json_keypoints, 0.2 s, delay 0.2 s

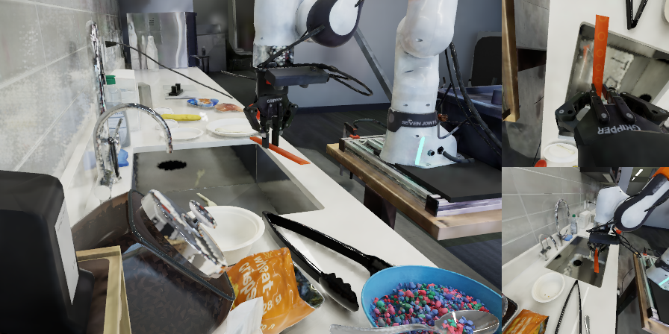R 411 79 286, 1 0 -100, 95 30 1, 23. Camera 639 931 553, -20 -92 -35, -98 21 0
{"arm": {"points": [409.3, 79.1, 406.3, 390.3, 73.1, 286.1, 430.9, 85.8, 286.6]}}

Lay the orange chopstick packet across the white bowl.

{"arm": {"points": [494.1, 198.7, 411.6, 484.4, 197.1, 291.5, 504.0, 201.4, 291.6]}}
